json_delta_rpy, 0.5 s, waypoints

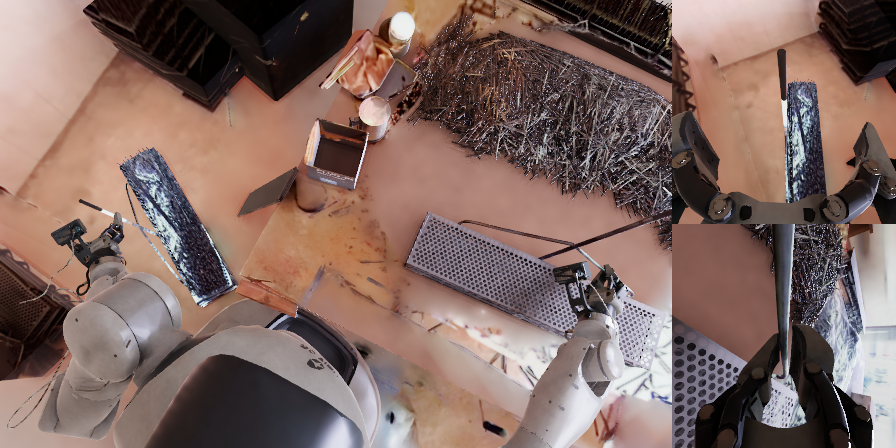R 681 -369 165, 89 15 -42, 45 -39 81, 8. L -9 662 33, 29 86 -41, 95 -30 6, 126. Camera 175 5 1265, 17 15 -97, 65 -76 0

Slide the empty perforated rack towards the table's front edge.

{"right": {"position": {"x": -160.2, "y": 136.9, "z": -2.5}, "rotation": {"roll": 0.5, "pitch": -0.3, "yaw": -0.6}, "grip": 0.00}, "left": {"position": {"x": 0.2, "y": 0.2, "z": 0.1}, "grip": 1.00}}
